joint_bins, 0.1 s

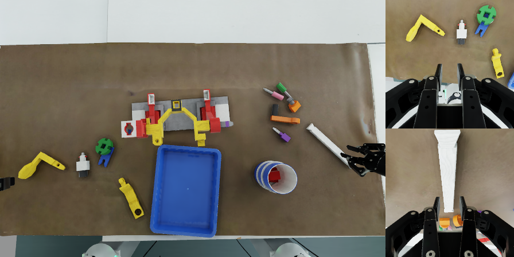R joints -3 -5 -28 -143 44 137 72, 460 -578 65, 35 37 -86, -71 71 1, 36. L joints -6 -31 9 -125 6 96 0, 388 488 312, 0 1 -100, 9 -100 -1, 25. Camera 459 2 858, 12 0 -99, -1 -100 0

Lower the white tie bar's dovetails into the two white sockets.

128 128 128 128 128 128 128 106 128 128 128 128 128 128 128 75
